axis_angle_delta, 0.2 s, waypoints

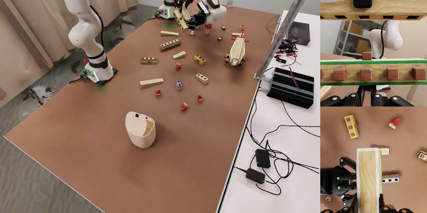R 412 -115 385, -18 26 -95, -63 -77 -10, 32. L 385 -82 272, -59 -80 0, -76 57 32, 14. Camera 861 -1146 848, -33 52 -78, 87 50 -3

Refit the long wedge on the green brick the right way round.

right position: 0.1 0.2 0.1; rotation: 1.00 0.09 0.01 0.5; gripper: 0.0
left position: 0.0 0.0 0.0; gripper: 0.0
